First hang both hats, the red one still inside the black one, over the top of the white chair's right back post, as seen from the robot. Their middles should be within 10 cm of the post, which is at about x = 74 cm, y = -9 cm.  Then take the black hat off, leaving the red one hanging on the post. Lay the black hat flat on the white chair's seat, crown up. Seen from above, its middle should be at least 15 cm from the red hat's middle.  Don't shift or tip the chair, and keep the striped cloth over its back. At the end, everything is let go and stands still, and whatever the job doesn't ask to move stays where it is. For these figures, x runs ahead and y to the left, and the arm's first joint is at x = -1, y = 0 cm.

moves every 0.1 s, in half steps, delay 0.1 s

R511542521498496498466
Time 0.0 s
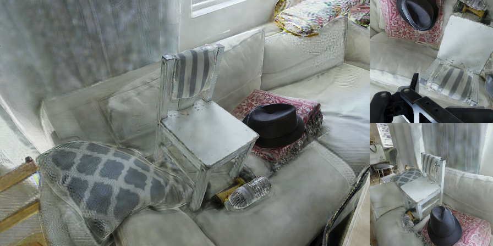C542 R559521391495596529439520423087e659455301

R521584543494494496466
R531622564492490495470
R535642576492488495480
R538648582491488493490
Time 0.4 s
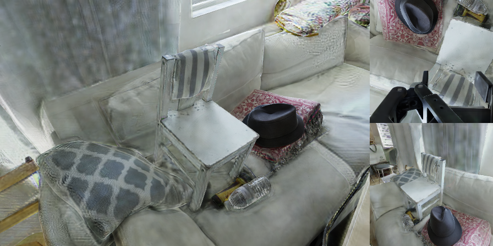C542 R561532396496597525441518421059e657455304

R538646580493488492500
R535642578493488492500
R533640578493486492500
R533638578493486492500
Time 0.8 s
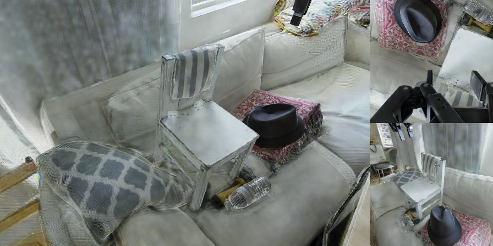C542 R567554406498598520445516418054e650453314

R534640580493486492500
R534640582493486492500
R534642582493486492500
R534642584493486492500
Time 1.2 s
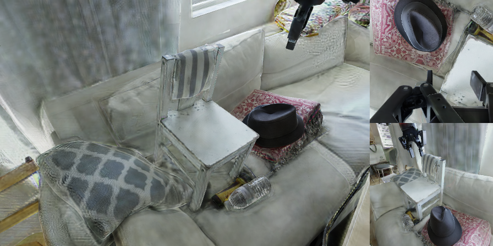C542 R572575416501599515451514414054e639453327

R530640588493486492500
R528640590492486495500
R524642593492488495500
R524644591492488495500
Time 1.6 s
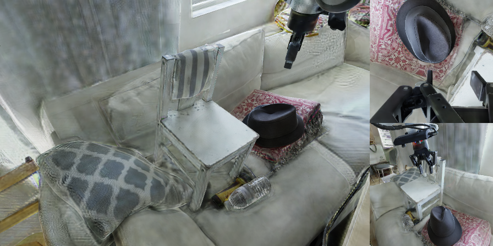C542 R579595426504599511457512411054e629458343

R522646591492488495500
R520648589492488495500
R520648587492490497500
R513636575494492498500
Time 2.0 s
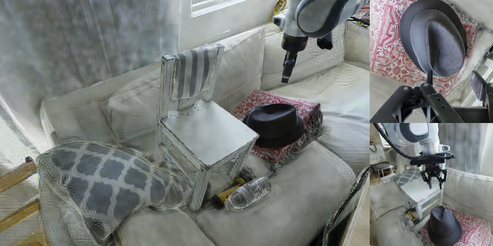C542 R584616437508599507462509408054e620469360

R506622562494494500500
R499610544496496502500
R494602530
R490570523
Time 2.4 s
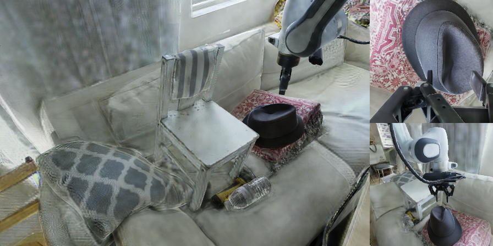C542 R588634443510599504465507407054e615481373

R489542517
R487516515
R489500513
R491496511
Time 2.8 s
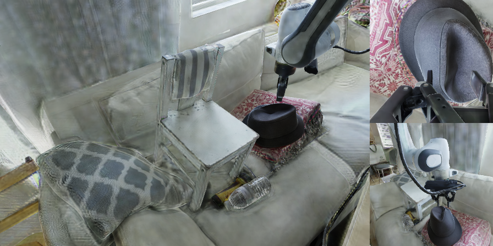C542 R588642445510599504465507407054e613487377

R493496509
R494498504
hold
hold
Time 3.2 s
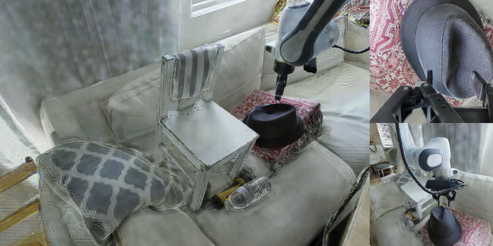C542 R587641446508600504465507407054e613487377

hold
hold
hold
R508524501500500506500
R514546503501502510500
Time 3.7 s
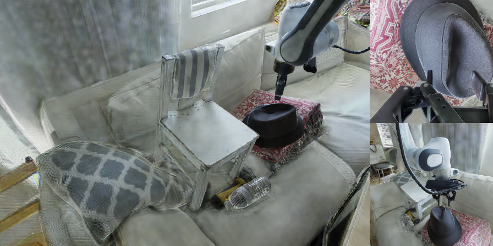C542 R586641446507600504465507407054e613488378

R520562505501502512500
R524570502501502512500
R516560503501502508500
R506548504
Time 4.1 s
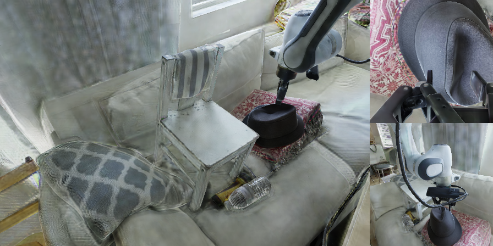C542 R589649446502600505464505407054e616492382

R496538504
R490532505
R490522505
R494514504
